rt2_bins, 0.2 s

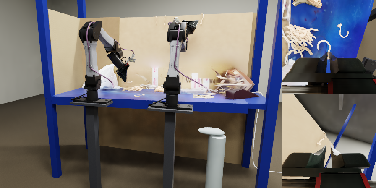R 491 -316 488, 56 -29 78, -82 -33 47, 18. L 283 131 96, 16 -61 -78, -96 -28 2, 6. Camera -1009 -361 268, 94 28 -19, 28 -96 0

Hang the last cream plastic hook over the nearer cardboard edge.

0 124 128 125 128 133 133 168 128 127 136 120 127 130 255
